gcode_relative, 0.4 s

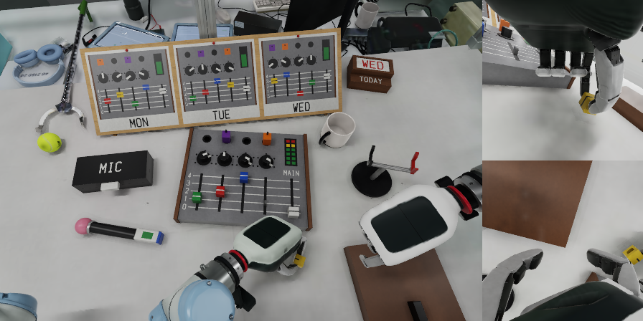R 208 -320 149, 0 0 -100, -26 97 0, 51, tips 30 98 209, 31 162 208, 11 102 144, -14 105 142, -31 108 141. L 221 -161 42, -31 -48 -82, 84 -54 0, 25, tips -29 99 211, -31 138 211, -14 98 148, 10 103 143, 26 109 141. Camera 157 -4 779, 46 -5 -89, -12 -99 0

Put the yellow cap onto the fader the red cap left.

T1 G91 G1 X0.0 Y0.0 Z0.0 A0.0 B0.0 C0.0 S53.1
T2 G91 G1 X-0.3 Y-0.3 Z13.6 A0.0 B0.0 C0.0 S11.0
